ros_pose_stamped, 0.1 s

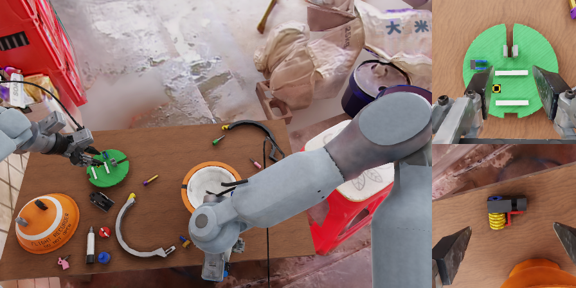R 259 7 526, 7 -5 -100, 20 98 -4, 84. L 554 371 550, 17 -39 -91, -92 -40 0, 39. Camera 103 31 1381, 50 -4 -87, -8 -100 0
right_pose: {position: {x: 0.2594, y: 0.0074, z: 0.5264}, orientation: {x: 0.101, y: 0.994, z: -0.023, w: 0.036}}
right_gripper: {position: 0.0840}
left_pose: {position: {x: 0.5539, y: 0.3713, z: 0.5503}, orientation: {x: 0.815, y: -0.537, z: 0.182, w: 0.118}}
left_gripper: {position: 0.0390}

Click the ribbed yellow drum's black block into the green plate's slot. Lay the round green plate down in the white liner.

right_pose: {position: {x: 0.2523, y: 0.0059, z: 0.5223}, orientation: {x: 0.101, y: 0.994, z: -0.023, w: 0.032}}
right_gripper: {position: 0.0852}
left_pose: {position: {x: 0.5537, y: 0.3712, z: 0.5502}, orientation: {x: 0.815, y: -0.537, z: 0.181, w: 0.119}}
left_gripper: {position: 0.0402}
